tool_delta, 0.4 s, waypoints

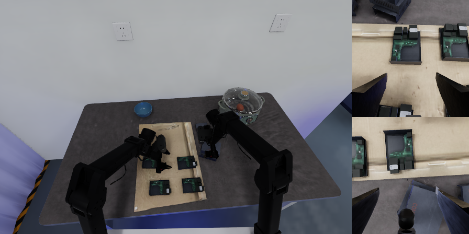R 134 725 439, -32 95 1, -1 -2 100, 89. L -44 762 394, 64 77 7, 13 -1 -99, 74. Camera 837, -1 74 67, 100 1 0

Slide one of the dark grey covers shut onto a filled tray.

R468510467495512515502 L460542465496494502483
